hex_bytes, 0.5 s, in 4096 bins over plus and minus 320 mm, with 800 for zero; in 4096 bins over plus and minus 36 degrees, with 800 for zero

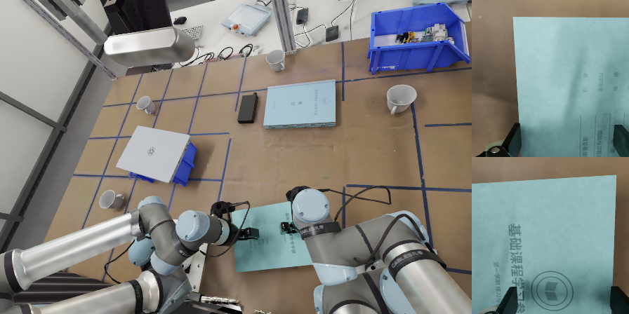R -70 850 136, -14 99 -2, 99 15 7, 88. L -273 854 122, 15 99 2, 99 -15 7, 88. Camera 927, -30 84 44, 94 34 0

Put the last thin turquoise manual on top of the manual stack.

89A8377F78088058220008AD8398067FC7F281F00D
